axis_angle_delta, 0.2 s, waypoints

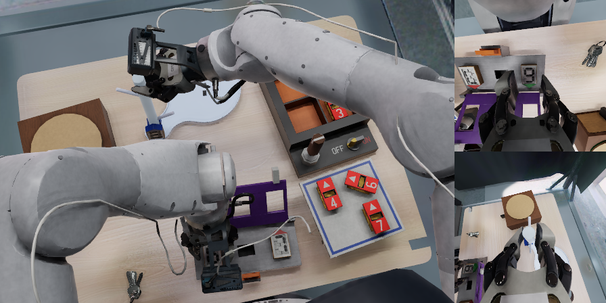R 548 113 243, 16 85 -50, 98 -19 0, 22. L 253 43 69, -37 3 -93, 7 100 0, 47. Camera 128 39 1029, 32 -7 -95, -21 -98 0

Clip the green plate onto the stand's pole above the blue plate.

right position: 0.2 0.0 0.1; rotation: 0.47 -0.31 -0.83 0.4; gripper: 0.0
left position: 0.1 -0.2 -0.1; rotation: -0.07 1.00 -0.07 0.6; gripper: 4.7
